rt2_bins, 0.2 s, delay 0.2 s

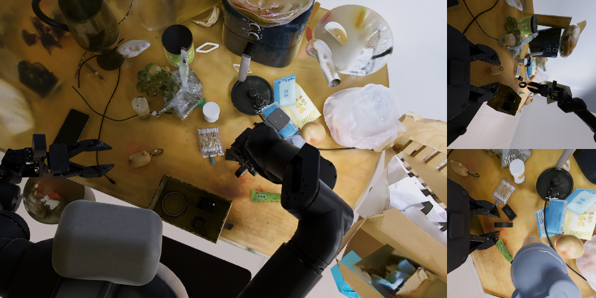R 435 -131 86, 0 1 -100, -40 -91 -1, 38. L 305 233 127, 50 -78 -37, -80 -58 14, 49. Camera 131 -184 1410, 24 9 -97, 37 -93 0

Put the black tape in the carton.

0 128 129 124 128 128 128 148 128 128 128 128 128 128 117
